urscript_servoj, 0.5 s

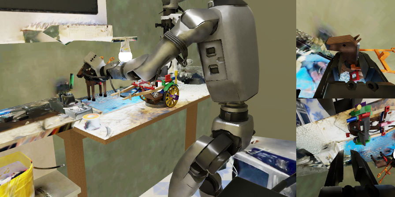R joints -145 -49 118 -6 39 -20 70, 233 -41 234, -3 -1 -100, 27 96 -2, 14. L joints -47 38 -34 31 -83 -12 19, 461 194 114, 98 5 -20, 15 -83 54, 32. Camera -363 749 302, 64 -71 -29, -74 -67 0
servoj([-2.5252, -0.8574, 2.0604, -0.1088, 0.6824, -0.3518, 1.2193]) # right
rq_move(213) # right
servoj([-0.8123, 0.6676, -0.5919, 0.5328, -1.4499, -0.2024, 0.3377]) # left
rq_move(154) # left

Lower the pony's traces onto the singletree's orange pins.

servoj([-2.5362, -0.8029, 2.0456, -0.1322, 0.7718, -0.1915, 1.1199]) # right
rq_move(192) # right
servoj([-0.7902, 0.7604, -0.5749, 0.3662, -1.4812, -0.1595, 0.4165]) # left
rq_move(255) # left
